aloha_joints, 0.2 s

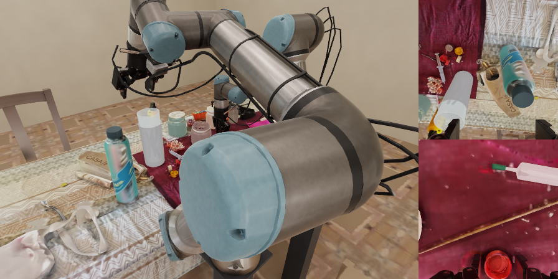R joints 81 -68 114 -136 -90 -87, 545 -198 16, -1 0 -100, -98 21 1, 44. L joints 73 -127 112 -103 -83 -17, 371 314 425, 47 -1 -88, -3 100 -2, 87. Camera -324 626 688, 66 -56 -50, -65 -76 0
[1.280, -2.209, 1.950, -1.790, -1.440, -0.291, 1.00, 1.420, -1.181, 1.988, -2.376, -1.574, -1.510, 0.50]

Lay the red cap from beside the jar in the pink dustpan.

[1.280, -2.209, 1.950, -1.790, -1.440, -0.291, 1.00, 1.421, -1.180, 1.988, -2.375, -1.574, -1.511, 0.45]
